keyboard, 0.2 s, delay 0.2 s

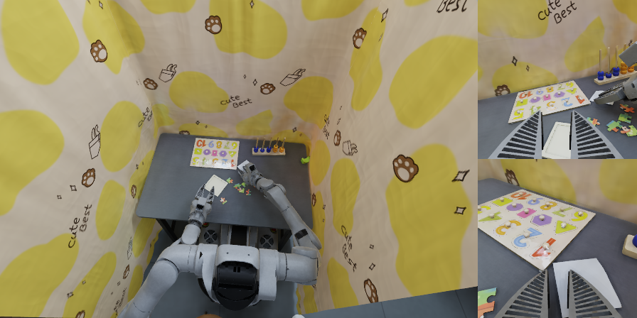R 50 1361 798, -39 61 69, 86 -3 51, 27. L -137 1229 603, 18 30 94, 96 17 -24, 40. Camera 1384, 2 84 54, 100 -2 0

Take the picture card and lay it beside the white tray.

R> x10
